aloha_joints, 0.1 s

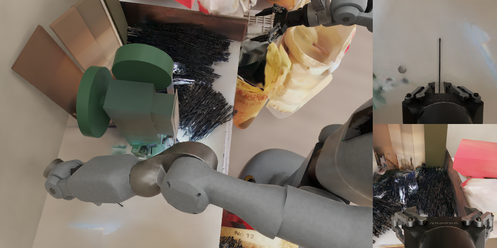R joints -108 41 54 126 47 -34 -5, 423 -340 208, 80 21 -57, 26 -97 1, 102. L joints 167 80 -1 -29 7 -47 -34, 630 391 12, 2 0 -100, 6 100 0, 19. Camera 312 339 1023, 16 -29 -94, -87 -48 0
[2.906, 1.392, -0.024, -0.502, 0.117, -0.815, -0.598, 0.19, -1.889, 0.724, 0.942, 2.197, 0.820, -0.593, -0.088, 1.00]

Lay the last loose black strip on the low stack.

[2.914, 1.389, -0.024, -0.495, 0.115, -0.814, -0.597, 0.00, -1.889, 0.724, 0.942, 2.197, 0.820, -0.593, -0.088, 1.00]
